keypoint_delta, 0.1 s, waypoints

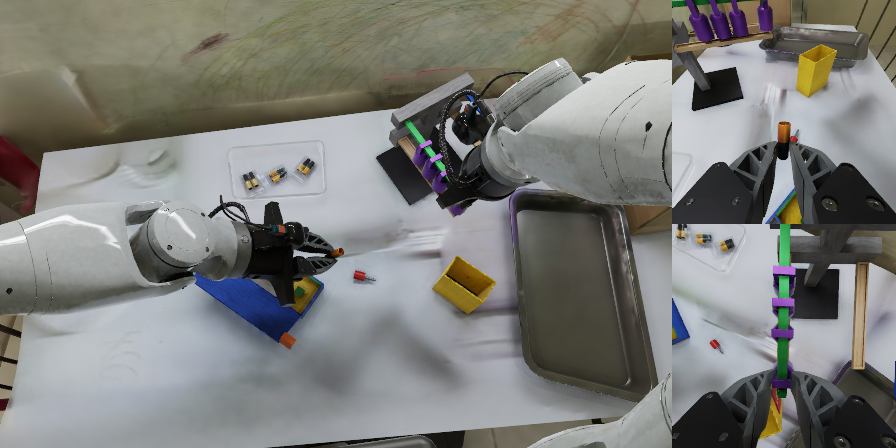R 200 682 297, -9 99 14, 85 0 52, 19. L 5 763 232, 76 64 14, 18 0 -98, 9. Camera 864, 2 94 35, 100 -2 0

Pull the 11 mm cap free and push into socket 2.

R491501511515500510483500490 L500500500498500509501500490
